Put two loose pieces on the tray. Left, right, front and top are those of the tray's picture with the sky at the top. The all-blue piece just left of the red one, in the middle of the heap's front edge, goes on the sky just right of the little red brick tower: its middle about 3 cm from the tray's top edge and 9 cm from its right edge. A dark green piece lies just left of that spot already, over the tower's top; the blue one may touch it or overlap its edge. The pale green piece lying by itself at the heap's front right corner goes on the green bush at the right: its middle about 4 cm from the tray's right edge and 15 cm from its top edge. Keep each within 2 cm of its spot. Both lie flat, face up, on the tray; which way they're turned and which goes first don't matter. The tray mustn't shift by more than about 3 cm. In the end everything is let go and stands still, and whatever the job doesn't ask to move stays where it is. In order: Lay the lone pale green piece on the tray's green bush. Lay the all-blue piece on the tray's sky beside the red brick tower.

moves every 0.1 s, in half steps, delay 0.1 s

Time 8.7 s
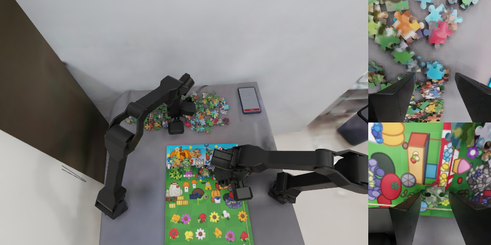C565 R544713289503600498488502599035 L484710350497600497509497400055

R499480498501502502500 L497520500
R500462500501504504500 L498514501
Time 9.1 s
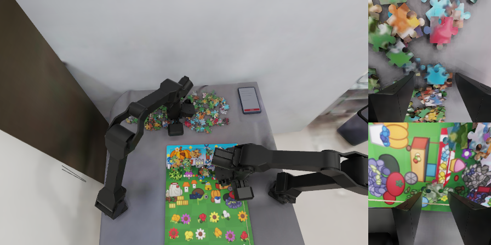C565 R543706287500600499488501599035 L484713350497600497510497401053

R482422423501464512500 L500502500500500500492
R480438404498454511500 L500500500500500500492
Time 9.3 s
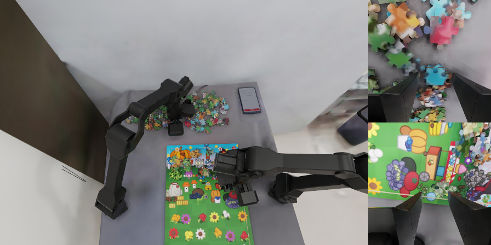C565 R542698280497600500477499597035 L484714350497600496510497401049

R478450398497454512500 L500500500500500500492
R481456402497458512500 L500500500500500500492
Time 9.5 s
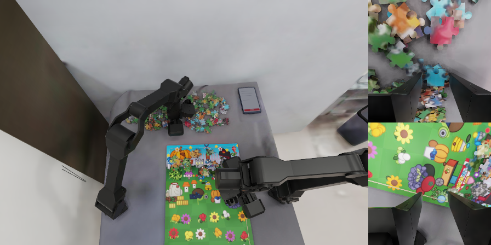C565 R539693270493600498460499592035 L484713350497600496510497401038

R485468431498470507500 L500502497500500500492
R491480454500480503500 L500500500500500500492
